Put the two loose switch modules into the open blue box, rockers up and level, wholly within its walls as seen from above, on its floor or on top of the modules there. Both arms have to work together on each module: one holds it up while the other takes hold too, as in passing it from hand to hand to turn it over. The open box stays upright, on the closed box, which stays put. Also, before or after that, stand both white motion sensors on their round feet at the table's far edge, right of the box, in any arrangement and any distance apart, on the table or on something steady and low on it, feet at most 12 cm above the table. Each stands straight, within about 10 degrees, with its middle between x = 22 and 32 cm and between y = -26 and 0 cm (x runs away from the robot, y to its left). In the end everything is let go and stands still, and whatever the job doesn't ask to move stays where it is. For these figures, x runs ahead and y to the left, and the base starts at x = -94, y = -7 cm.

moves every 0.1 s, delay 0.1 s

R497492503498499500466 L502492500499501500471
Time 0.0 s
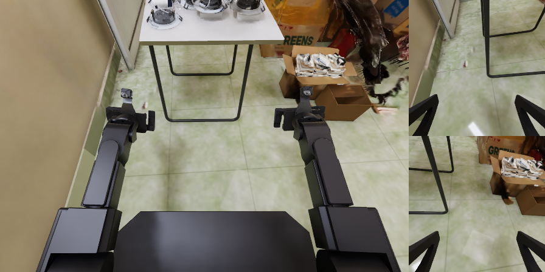C560 R580628350513554583599485494093e581605234 L443629351495554584599514497094e433605234

R492483507496498501466 L506486498498502500471
R484457518494496501479 L511464500498504499483
R478431531494494501500 L515447502498505499500
R476413539496492501500 L516428506500506500500
R477416534494492501500 L519423506500507499500
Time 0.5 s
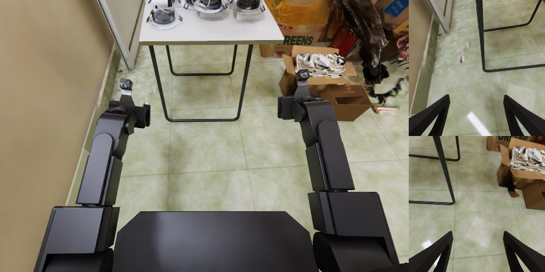C560 R572613356506569573599488504065e581602246 L447615349500562578599511491070e433604238

R478424529492493500500 L520423505500507499500
R477425528492493500500 L521426503500507499500
R484431526490494500500 L521428501500507500500
R495439523487496498500 L521429500499507500500
R488441525486495500500 L510433499498505501500
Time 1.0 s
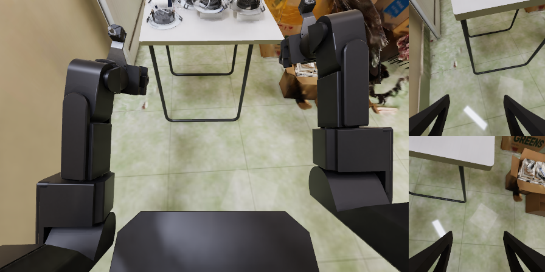C560 R559580367490580559598500518065e587580276 L456583350509569572598507480070e426593256

R501439523483495490500e589344565 L499436499497504503500
R491437524483495493500e540354559 L504436499497504502500e375381558
R475439524485493495500e499378548 L497436497496504511500e388358556
R479472518492495495500 L514434496496506505500e441373550
R484506509493497498500 L526438495498509502500
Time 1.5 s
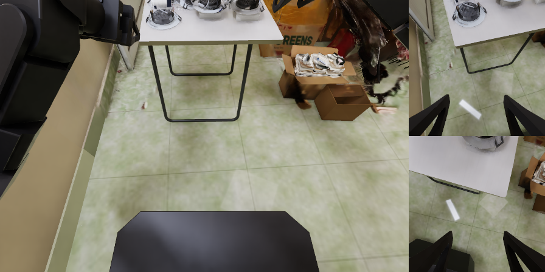C560 R551553377488592538595500530065e606533299 L459551350516574566597501475070e400559278

R494526501493499498500e493493505 L527465495498508501500
R501520500496501500500e501489501 L525489494496506500500e505470516
R506507501 L518503494495505500500e503485508
R508492503 L509500498499503501500
R505489504 L504501498
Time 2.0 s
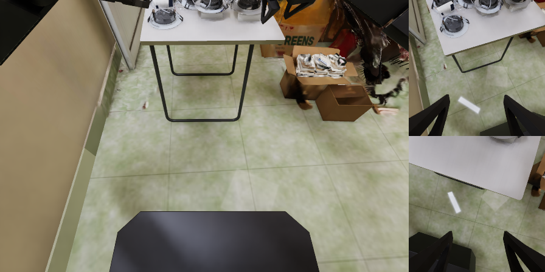C560 R549564376489594531595501532065e604529301 L468541349522576561594500467070e397537288

R502492503 L503501499
R502492503 L503501499
R502492503 L503501499
R501494502 L503501499
R501498501 L502501499
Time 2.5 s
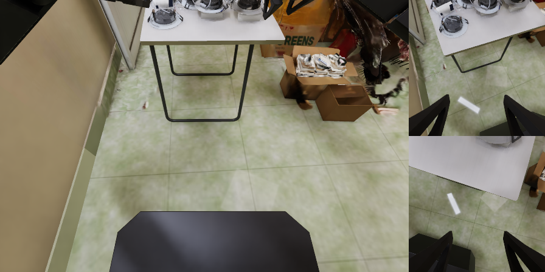C560 R549562376489594532595500531065e604528302 L469541348522576561594499466070e397537289

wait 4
B505500500
B510499500
B515499500
B519499500
B520499500
B521498500
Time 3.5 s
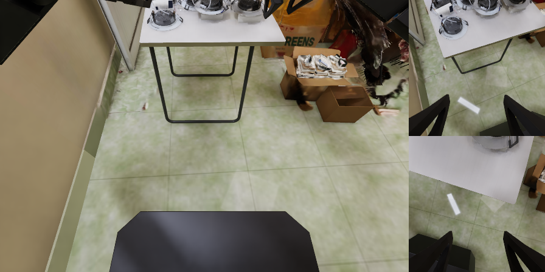C560 R544561380489594532594500533065e600527306 L464541351521576561595499468070e393536289

B520498500
B521498500
B521498500
B521498500
B521498500
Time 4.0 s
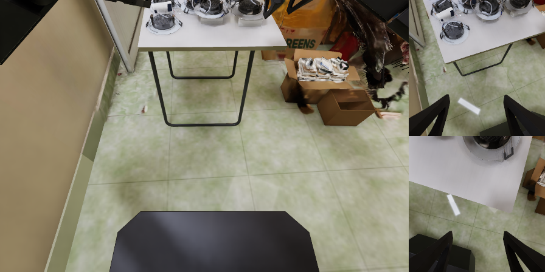C560 R547563377489594532595500532065e602529302 L467542348522576561594499467070e395538287

B521497500
B520497500
B520497500
B520498500
B521498500
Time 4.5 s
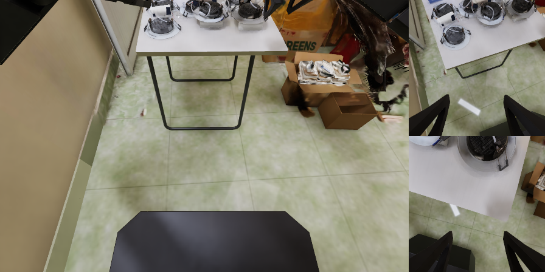C560 R548567382489594532595500532065e603533307 L467546353522576561594499466070e396541293

B521498500
B521498500
B521498500
B521498500
B521498500
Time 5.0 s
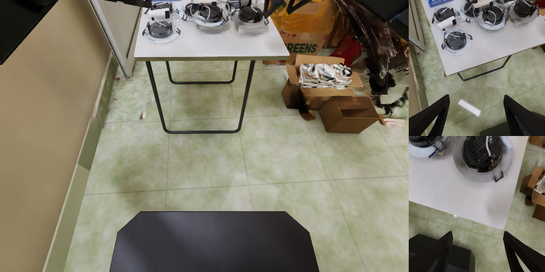C560 R546560378489594532595500531065e600526302 L465539349523576560594499466070e393535290

B520497500
B520497500
B520497500
B521498500
B521498500
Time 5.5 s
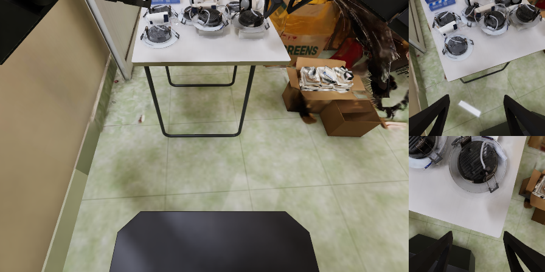C560 R549561378489594532595500532065e604527303 L469541349522576561594499466070e397536289

B521498500
B521498500
B521498500
B521498500
B521498500
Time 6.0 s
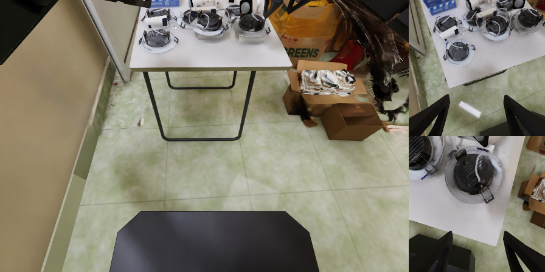C560 R547563379489594532595500532065e602529304 L466542351522576561594499467070e395538290

B521498500
B520498500
B520497500
B520497500
B520497500
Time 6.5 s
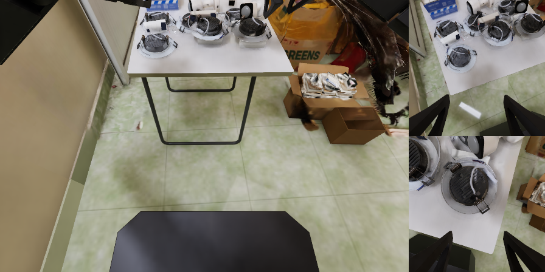C560 R553563380489594532595500530065e607529305 L472543353523576560594499465070e400538293

B521498500
B521498500
B521498500
B521498500
B521498500
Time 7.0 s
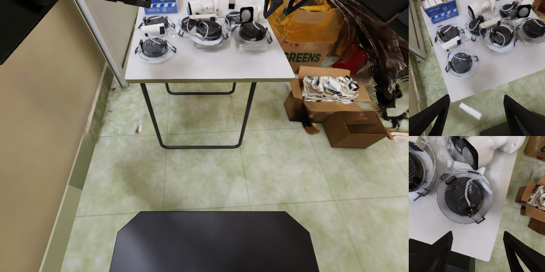C560 R546560375489594532595500532065e601526300 L466540346522576561594499467070e395535285

B521498500
B521498500
B521498500
B520497500
B520497500
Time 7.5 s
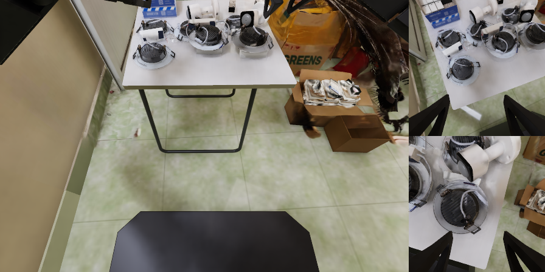C560 R547563375489594532595500532065e601529300 L466542346522576561594499466070e394538286

B520497500
B521498500
B521498500
B521498500
B521498500
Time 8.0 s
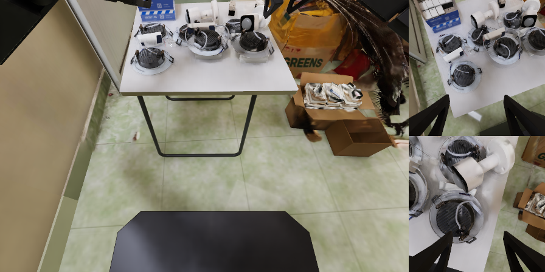C560 R546560379489594532595500532065e601526304 L466540350522576561594499467070e394535289

B521498500
B521498500
B521498500
B520498500
B520497500
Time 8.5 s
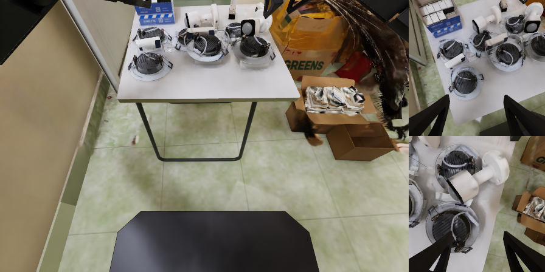C560 R545560381489594532595500532065e600526306 L465540352522576561594499467070e393535292

B520497500
B520497500
B521498500
B521498500
B521498500
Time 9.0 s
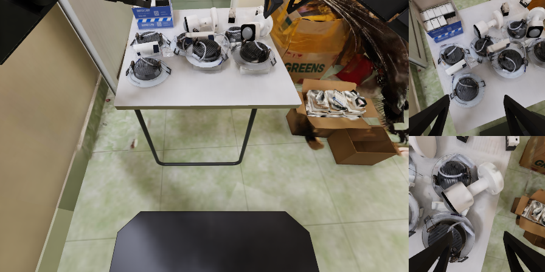C560 R546564377489594532595500532065e602530302 L466544348522576561594499467070e395539287

B521498500
B521498500
B521498500
B521498500
B521498500
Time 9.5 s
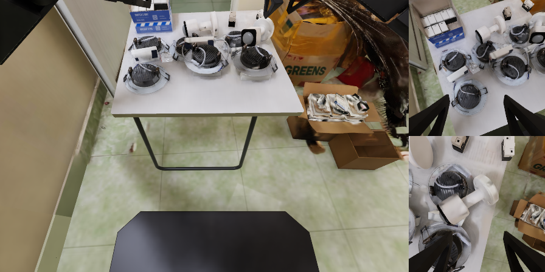C560 R547564378489594532595500532065e603530304 L467543349522576561594499467070e396539288

B521497500
B520497500
B520497500
B520498500
B521498500
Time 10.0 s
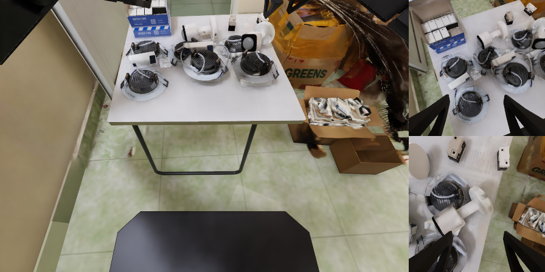C561 R545563378489594532595500532065e600529304 L465542349522576561594499467070e393538289

B521498500
B521498500
B521498500
B521498500
B521498500
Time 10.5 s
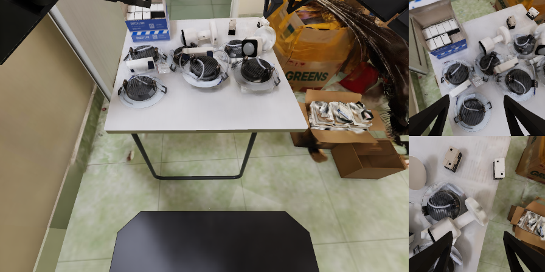C560 R548562380489594532595500532065e603528305 L468542351522576561594499467070e396537291

B521497500
B520497500
B520497500
B520498500
B521498500
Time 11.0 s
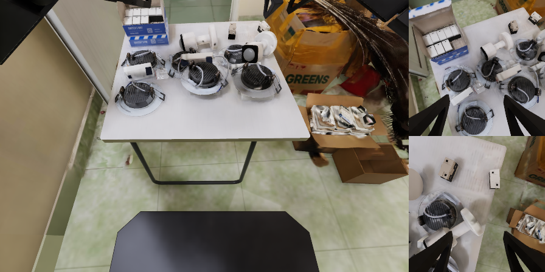C560 R545563378489594532595500533065e601529304 L465542349522576561594499467070e394538288

B521498500
B521498500
B521498500
B521498500
B521498500
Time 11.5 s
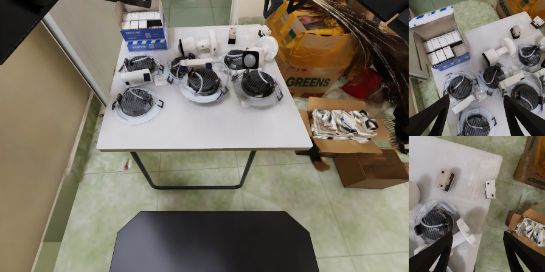C560 R546565378489594532595500532065e602531303 L466544349522576561594499467070e395540288

B521497500
B521497500
B520497500
B520498500
B520498500
